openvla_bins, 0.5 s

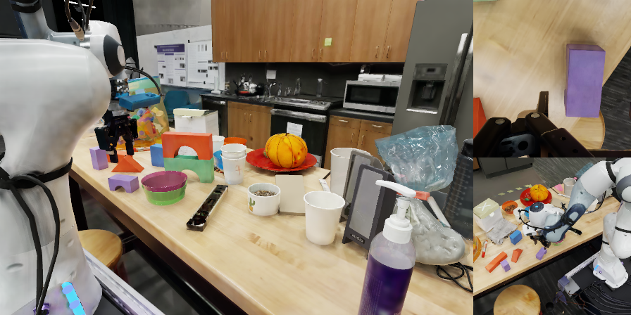R -324 -2 768, 4 95 32, -27 32 -91, 67. Camera 345, -1 -95 -32

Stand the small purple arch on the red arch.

127 128 128 128 129 129 194
